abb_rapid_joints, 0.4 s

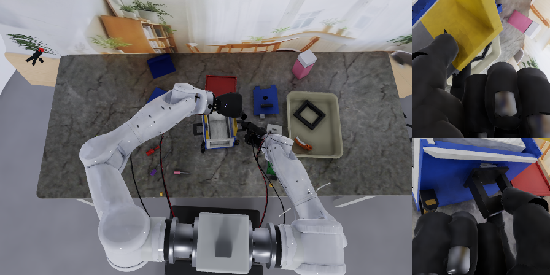R joints -84 -66 66 -96 77 39 -42, 480 -98 84, 79 61 -5, 5 2 100, 10, tips -2 -135 206, 2 -144 193, -25 -123 111, 3 -113 108, 6 -116 93. L joints 28 -59 -15 -82 82 -36 19, 481 -46 208, 2 -16 -99, 13 -98 16, 8, tips 25 146 191, 31 157 180, -4 137 98, 19 125 96, 23 129 78. Camera -14 32 1277, 34 2 -94, 4 -100 0
T_ROB_R: MoveAbsJ [-84.4,-66.0,65.5,-96.2,76.7,39.5,-42.3], vmax, fine, tool0;
T_ROB_R: g_MoveTo 9.7;
T_ROB_R: Set_thumb [-2.1,-135.0,206.1];
T_ROB_R: Set_index [2.2,-144.0,192.5];
T_ROB_R: Set_middle [-24.9,-123.0,111.4];
T_ROB_R: Set_ring [3.1,-113.3,107.6];
T_ROB_R: Set_little [5.7,-116.4,93.0];
T_ROB_L: MoveAbsJ [28.3,-58.9,-15.5,-81.8,82.4,-35.9,18.8], vmax, fine, tool0;
T_ROB_L: g_MoveTo 8.1;
T_ROB_L: Set_thumb [25.1,145.5,191.4];
T_ROB_L: Set_index [30.7,156.6,179.7];
T_ROB_L: Set_middle [-4.1,137.0,97.9];
T_ROB_L: Set_ring [19.2,125.1,96.3];
T_ROB_L: Set_little [22.8,128.9,78.4];

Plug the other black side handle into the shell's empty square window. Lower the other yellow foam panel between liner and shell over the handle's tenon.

T_ROB_R: MoveAbsJ [-84.5,-65.2,65.9,-96.1,77.0,39.8,-41.3], vmax, fine, tool0;
T_ROB_R: g_MoveTo 0.0;
T_ROB_R: Set_thumb [-2.7,-134.4,206.6];
T_ROB_R: Set_index [2.1,-144.3,192.8];
T_ROB_L: g_MoveTo 0.0;
T_ROB_L: Set_thumb [24.9,145.4,191.6];
T_ROB_L: Set_index [30.7,156.9,179.9];
T_ROB_L: Set_middle [-4.2,137.0,97.9];
